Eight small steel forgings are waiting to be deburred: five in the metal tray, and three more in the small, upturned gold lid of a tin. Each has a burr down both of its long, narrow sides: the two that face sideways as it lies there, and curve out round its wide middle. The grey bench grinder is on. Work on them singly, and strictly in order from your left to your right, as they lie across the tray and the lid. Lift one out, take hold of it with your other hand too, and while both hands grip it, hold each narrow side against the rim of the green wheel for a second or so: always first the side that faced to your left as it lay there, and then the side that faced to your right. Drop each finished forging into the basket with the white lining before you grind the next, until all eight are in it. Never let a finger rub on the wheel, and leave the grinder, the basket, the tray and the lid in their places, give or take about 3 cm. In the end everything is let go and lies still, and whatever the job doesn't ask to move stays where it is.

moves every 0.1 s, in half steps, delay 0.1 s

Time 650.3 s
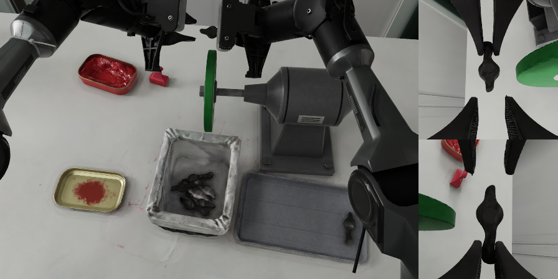C557 R511627391449568554505440580011 L493623389566563540492560420023

hold
hold
hold
hold
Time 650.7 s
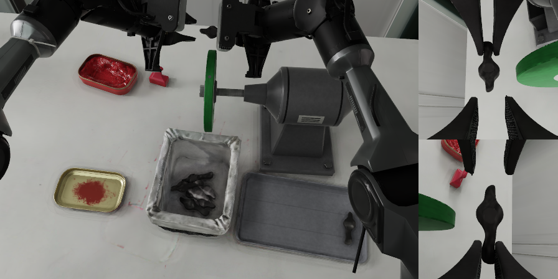C557 R511627391449567554505440580011 L493623389567563540492559420023

hold
hold
hold
hold
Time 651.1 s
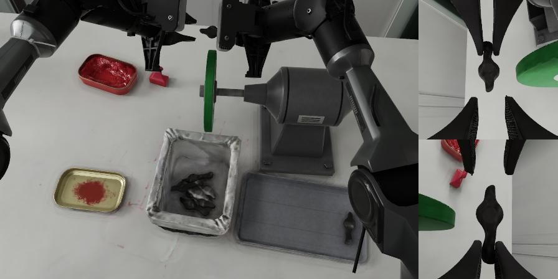C557 R511627391449567554505440580011 L493623389567563540492559420023

hold
hold
hold
hold
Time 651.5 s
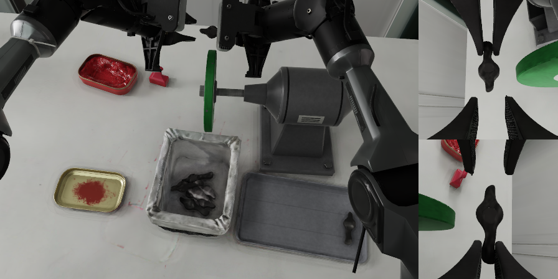C557 R511627391449567554505440580011 L493623389567563540492559420023

hold
hold
hold
hold
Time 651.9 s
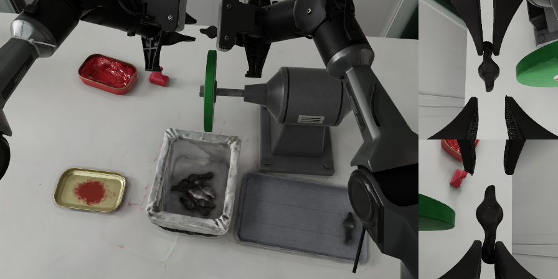C557 R511627391449567554505440580011 L493623389567563540492559420023

hold
hold
hold
hold
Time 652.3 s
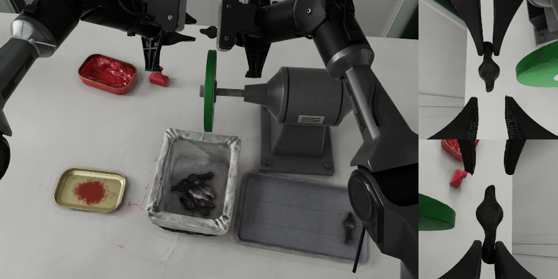C557 R511627391449568554505440580011 L493623389567563540492559420023

hold
hold
hold
hold
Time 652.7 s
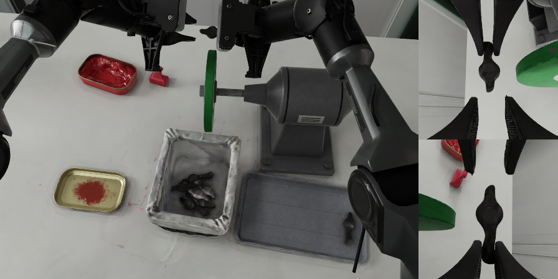C557 R511627391449568554505440580011 L493623389567563540492559420023

hold
hold
hold
hold
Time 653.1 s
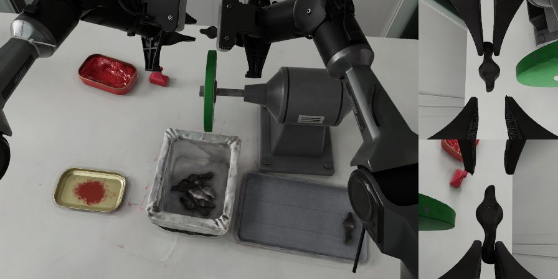C557 R511627391449568554505440580011 L493623389567563540492559420023

hold
L509506505
L519514512500498498500
L519512510
L519514510
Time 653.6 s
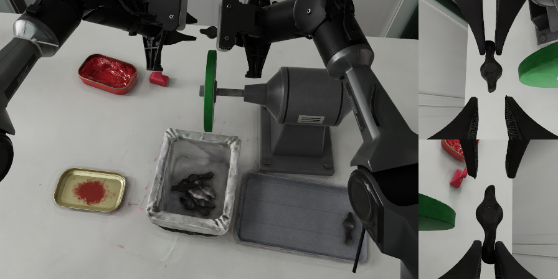C557 R511627391449568554505440580011 L494624390566563540493559419023

L523510510500498500500
L519504508
L513502505
L506500503
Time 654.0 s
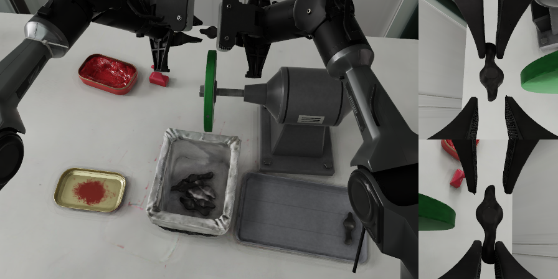C557 R511627391449568554505440580011 L496626391567563540494558418023

L506498501
L506498501
L506500501502500500477
L504500502502500500477
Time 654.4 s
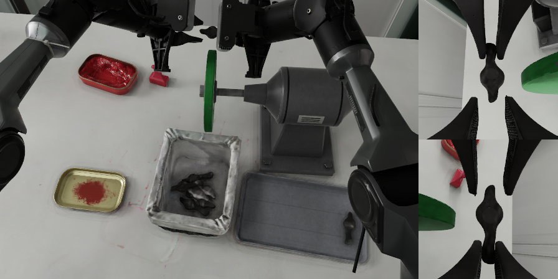C557 R511627391449568554505440580011 L496626391566563540494558419017

L502500502502500500490
L502500502502500500495
L502500502502500500495
L502500502502500500495
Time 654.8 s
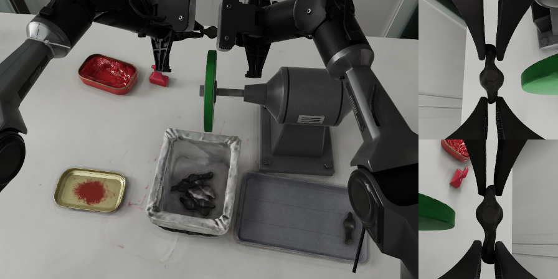C557 R511627391449567554505440580011 L497626391566563540494558419006

R500506496 L502504500
R499510492500502500490 L502512496500502500495
R499516490 L501516494498504500495
R497510492498502500490 L499510494
